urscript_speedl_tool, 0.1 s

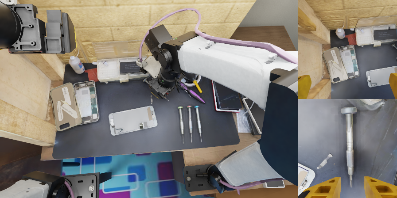R 67 524 246, -6 99 9, 68 -2 74, 27. L -194 252 212, -4 87 49, 100 1 6, 94. Camera 570, 4 93 37, 100 -4 0

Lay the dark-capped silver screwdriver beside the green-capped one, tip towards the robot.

speedl(in_tool([0.001, 0.004, 0.005, 0.00, 0.06, 0.00]), a=5) # right
rq_move(179) # right
speedl(in_tool([0.000, 0.000, 0.000, 0.00, 0.00, 0.00]), a=5) # left
rq_move(0) # left
